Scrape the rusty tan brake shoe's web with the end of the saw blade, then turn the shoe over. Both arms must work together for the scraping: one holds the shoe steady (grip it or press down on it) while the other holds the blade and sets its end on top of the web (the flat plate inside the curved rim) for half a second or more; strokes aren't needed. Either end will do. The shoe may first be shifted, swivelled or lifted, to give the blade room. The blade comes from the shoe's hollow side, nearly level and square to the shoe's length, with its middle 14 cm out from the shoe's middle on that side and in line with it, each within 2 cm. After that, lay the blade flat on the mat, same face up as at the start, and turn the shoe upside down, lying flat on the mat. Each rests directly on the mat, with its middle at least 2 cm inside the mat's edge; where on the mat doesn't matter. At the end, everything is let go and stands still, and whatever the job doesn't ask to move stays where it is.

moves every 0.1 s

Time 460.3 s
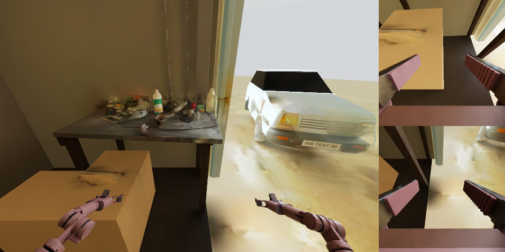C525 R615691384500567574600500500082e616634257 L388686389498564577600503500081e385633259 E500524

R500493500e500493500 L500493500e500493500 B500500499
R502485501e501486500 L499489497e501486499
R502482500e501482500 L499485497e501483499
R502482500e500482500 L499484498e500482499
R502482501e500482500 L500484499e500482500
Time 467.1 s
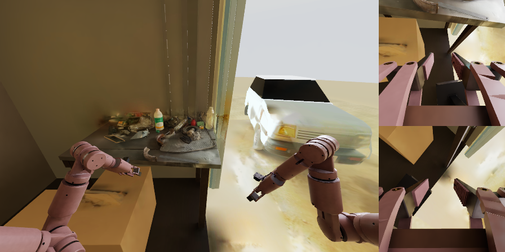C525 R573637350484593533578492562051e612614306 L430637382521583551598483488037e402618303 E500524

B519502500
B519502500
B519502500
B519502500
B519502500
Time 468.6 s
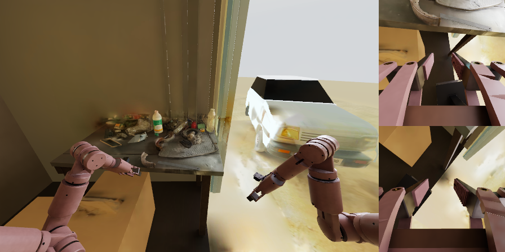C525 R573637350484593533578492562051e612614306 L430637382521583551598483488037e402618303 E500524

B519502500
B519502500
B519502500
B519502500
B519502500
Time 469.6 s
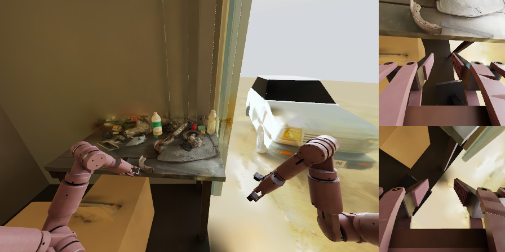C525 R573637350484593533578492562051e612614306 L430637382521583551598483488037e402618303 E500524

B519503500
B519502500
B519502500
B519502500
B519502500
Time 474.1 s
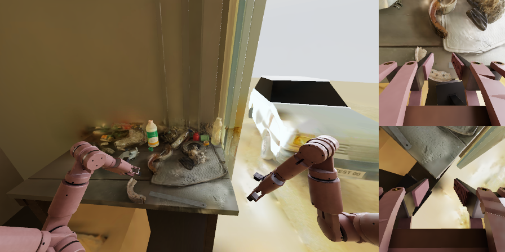C525 R573637350484593533578492562051e612614306 L430637382521583551598483488037e402618303 E500524

B519502500
B519502500
B519502500
B519502500
B519502500
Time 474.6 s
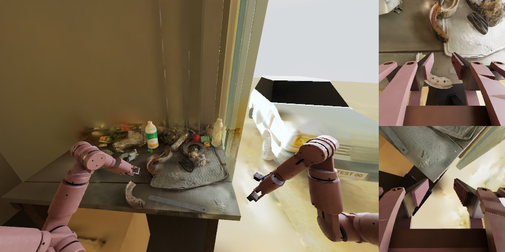C525 R573637350484593533578492562051e612614306 L430637382521583551598483488037e402618303 E500524

B519502500
B519503500
B519503500
B519502500
B519502500
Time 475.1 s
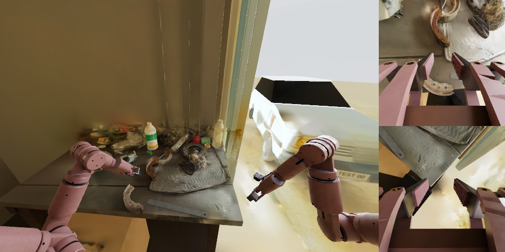C525 R573637350484593533578492562051e612614306 L430637382521583551598483488037e402618303 E500524

B519502500
B519502500
B519502500
B519502500
B519502500
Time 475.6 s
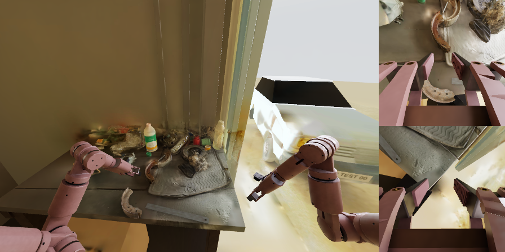C525 R573637350484593533578492562051e612614306 L430637382521583551598483488037e402618303 E500524

B519502500
B520502500
B520502500
B520502500
B519502500
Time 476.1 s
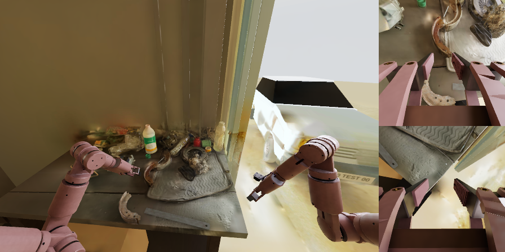C525 R573637350484593533578492562051e612614306 L430637382521583551598483488037e402618303 E500524

B519502500
B519502500
B519502500
B519502500
B519502500
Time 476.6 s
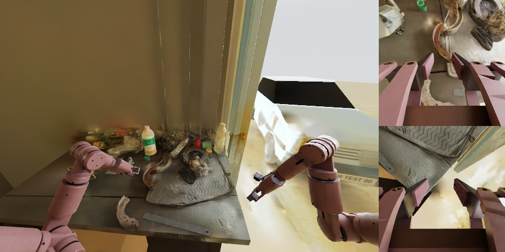C525 R573637350484593533578492562051e612614306 L430637382521583551598483488037e402618303 E500524

B519502500
B519502500
B519502500
B519502500
B519502500
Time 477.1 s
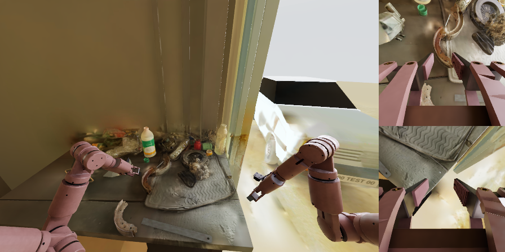C525 R573637350484593533578492562051e612614306 L430637382521583551598483488037e402618303 E500524

B519502500
B519502500
B519503500
B519503500
B519502500
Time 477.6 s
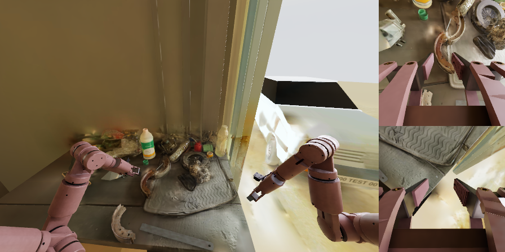C525 R573637350484593533578492562051e612614306 L430637382521583551598483488037e402618303 E500524

B519502500
B519502500
B519502499
B519502500
B519502500
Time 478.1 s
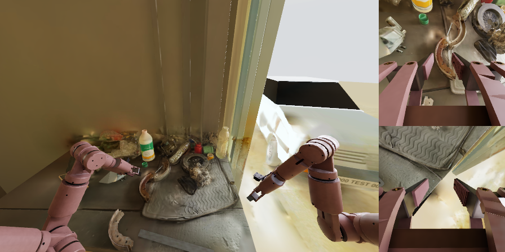C525 R573637350484593533578492562051e612614306 L430637382521583551598483488037e402618303 E500524

B519502500
B519502500
B519502500
B519502500
B519502500
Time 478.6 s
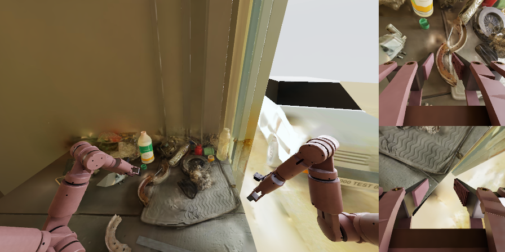C525 R573637350484593533578492562051e612614306 L430637382521583551598483488037e402618303 E500524

B519502500
B519502500
B519502500
B519502500
B519502500
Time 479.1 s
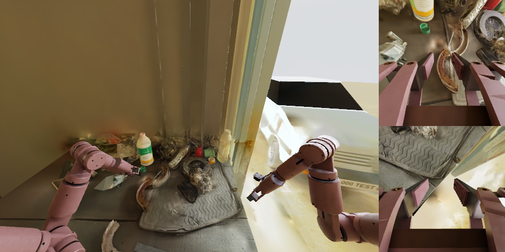C525 R573637350484593533578492562051e612614306 L430637382521583551598483488037e402618303 E500524

B519502500
B520502500
B515502500
B510502500
B505502500
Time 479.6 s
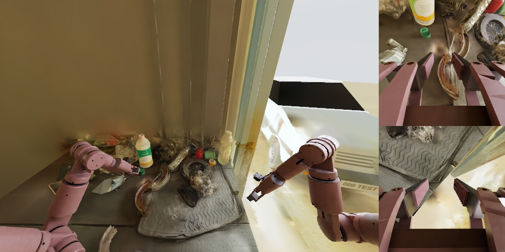C525 R573637350484593533578492562051e612614306 L430637382521583551598483488037e402618303 E500525

hold
hold
hold
E500650
E500650
